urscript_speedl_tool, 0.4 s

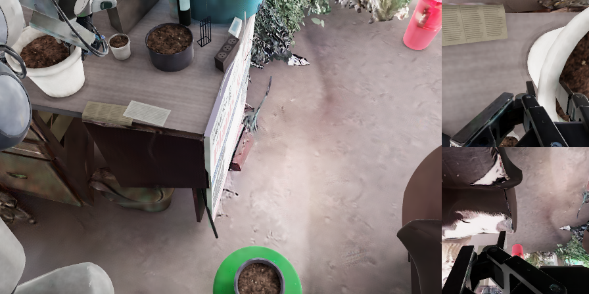R 508 533 112, 19 87 46, -92 -1 40, 88. L -386 687 738, -30 95 7, -93 -31 22, 32. Camera 1111, 0 84 54, 100 0 0

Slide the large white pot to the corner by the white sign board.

speedl(in_tool([0.000, 0.000, 0.000, 0.00, 0.00, 0.00]), a=5) # right
rq_move(1) # right
speedl(in_tool([0.001, 0.000, 0.002, 0.00, 0.00, 0.00]), a=5) # left
rq_move(165) # left
